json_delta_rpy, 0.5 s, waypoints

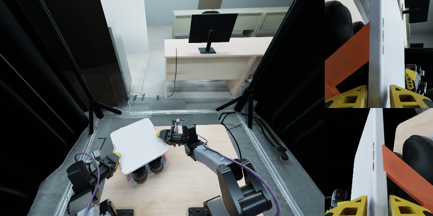R 334 0 181, 37 89 -27, 12 -33 -94, 18. L 220 202 181, 83 -45 -33, 22 -29 93, 19. Camera -57 -24 796, 70 0 -71, -2 -100 -2

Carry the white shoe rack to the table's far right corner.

{"right": {"position": {"x": 6.0, "y": -47.3, "z": 79.9}, "rotation": {"roll": 1.6, "pitch": -8.5, "yaw": -2.7}, "grip": 0.00}, "left": {"position": {"x": 18.1, "y": -41.4, "z": 74.7}, "rotation": {"roll": 4.2, "pitch": -8.8, "yaw": -3.2}, "grip": 0.00}}
